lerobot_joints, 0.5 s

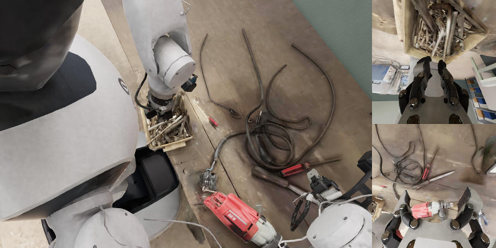R joints -46 -18 72 -114 -15 15 80, 460 -348 220, 55 14 -82, 26 -97 1, 120. L joints -45 -81 41 -124 -134 39 2, 179 34 98, -24 -7 -97, 29 -96 0, 16. Camera 145 -233 775, 14 30 -94, 91 -42 0
{"right_j1.pos": -46.3, "right_j2.pos": -18.2, "right_j3.pos": 71.7, "right_j4.pos": -114.0, "right_j5.pos": -15.2, "right_j6.pos": 14.6, "right_j7.pos": 79.7, "right_grip.pos": 100, "left_j1.pos": -45.4, "left_j2.pos": -81.2, "left_j3.pos": 40.8, "left_j4.pos": -124.3, "left_j5.pos": -134.5, "left_j6.pos": 39.5, "left_j7.pos": 2.4, "left_grip.pos": 13}

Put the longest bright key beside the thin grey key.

{"right_j1.pos": -46.3, "right_j2.pos": -18.2, "right_j3.pos": 71.7, "right_j4.pos": -114.0, "right_j5.pos": -15.2, "right_j6.pos": 14.6, "right_j7.pos": 79.7, "right_grip.pos": 100, "left_j1.pos": -45.0, "left_j2.pos": -86.7, "left_j3.pos": 39.1, "left_j4.pos": -122.6, "left_j5.pos": -140.4, "left_j6.pos": 36.5, "left_j7.pos": 5.2, "left_grip.pos": 13}
